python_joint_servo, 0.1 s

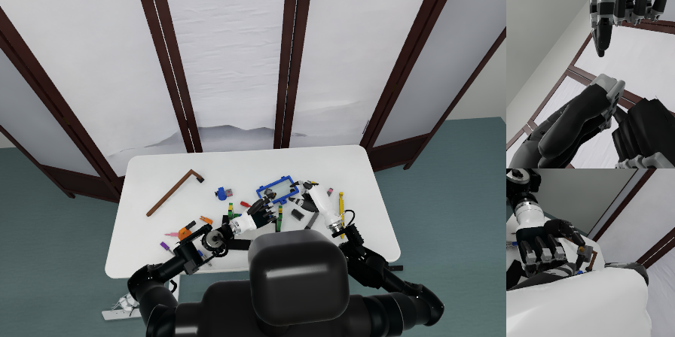R joints 11 -35 56 121 -97 -22 -12, 400 -99 309, 30 93 -19, 81 -14 57, 33, tips -18 136 187, -13 183 189, -25 143 149, -46 148 144, -68 151 138. L joints -36 18 -38 -102 -31 17 4, 408 -43 290, 57 -45 69, 44 -54 -72, 13, tips 44 122 189, 46 178 194, 49 130 148, 69 134 140, 89 138 129. Camera -104 41 1182, 57 -2 -82, -4 -100 -1
right.servo_j([0.201, -0.616, 0.984, 2.109, -1.686, -0.385, -0.215])
right.gripper.move(0.033)
right.move_thumb(-0.018, 0.136, 0.187)
right.move_index(-0.013, 0.183, 0.189)
right.move_middle(-0.025, 0.143, 0.149)
right.move_ring(-0.046, 0.148, 0.144)
right.move_little(-0.068, 0.151, 0.138)
left.servo_j([-0.629, 0.317, -0.656, -1.778, -0.543, 0.303, 0.067])
left.gripper.move(0.013)
left.move_thumb(0.044, 0.122, 0.189)
left.move_index(0.046, 0.178, 0.194)
left.move_middle(0.049, 0.130, 0.148)
left.move_ring(0.069, 0.134, 0.140)
left.move_little(0.089, 0.138, 0.129)

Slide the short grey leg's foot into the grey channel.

right.gripper.move(0.031)
left.servo_j([-0.654, 0.417, -0.588, -1.726, -0.361, 0.142, 0.124])
left.gripper.move(0.000)
